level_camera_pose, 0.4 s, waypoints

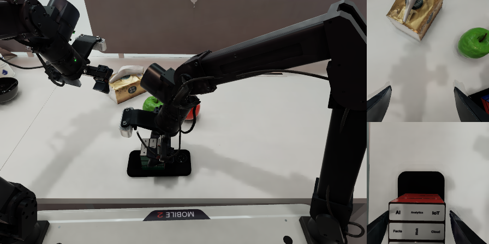R -68 459 388, -41 91 -3, -5 1 100, 81. L -234 361 522, 15 89 44, 95 0 -32, 86. Camera 512, 1 68 73, 100 -2 0
R483615347459591497495501600081 L442590381515589544595500468086

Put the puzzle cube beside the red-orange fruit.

R483616347459591497496502600046 L442590380515588544595500468088
